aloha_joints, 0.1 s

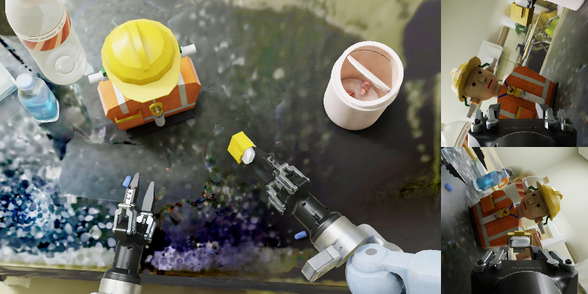R joints -28 28 -59 110 -10 -14 40, 464 -107 169, 86 50 -13, 30 -26 92, 34. L joints 28 -43 68 -92 5 16 -62, 473 105 112, 93 -37 2, -11 -34 -93, 60. Camera 160 19 1231, 30 -6 -95, -19 -98 0
[0.484, -0.746, 1.191, -1.613, 0.088, 0.281, -1.083, 0.58, -0.482, 0.488, -1.026, 1.916, -0.180, -0.243, 0.692, 0.33]

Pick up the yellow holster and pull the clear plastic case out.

[0.384, -0.668, 1.295, -1.628, 0.296, 0.267, -0.995, 0.58, -0.443, 0.591, -1.046, 1.775, -0.416, -0.171, 0.630, 0.00]
